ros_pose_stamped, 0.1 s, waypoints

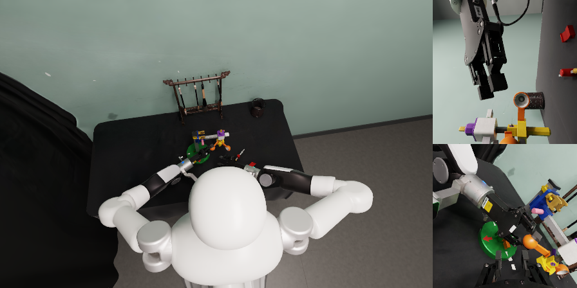R 386 -26 168, 54 80 -26, 77 -34 54, 29. L 476 19 148, 49 -87 8, 6 -5 -100, 31. Camera -40 21 1267, 43 -2 -90, -10 -99 -2
right_pose: {position: {x: 0.3862, y: -0.0264, z: 0.1677}, orientation: {x: -0.561, y: -0.562, z: -0.598, w: 0.113}}
right_gripper: {position: 0.0293}
left_pose: {position: {x: 0.4761, y: 0.0189, z: 0.1478}, orientation: {x: -0.161, y: 0.660, z: -0.707, w: 0.196}}
left_gripper: {position: 0.0313}

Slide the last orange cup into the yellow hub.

right_pose: {position: {x: 0.3926, y: -0.0198, z: 0.1457}, orientation: {x: -0.603, y: -0.460, z: -0.637, w: 0.139}}
right_gripper: {position: 0.0298}
left_pose: {position: {x: 0.4770, y: 0.0168, z: 0.1477}, orientation: {x: -0.161, y: 0.659, z: -0.708, w: 0.197}}
left_gripper: {position: 0.0000}
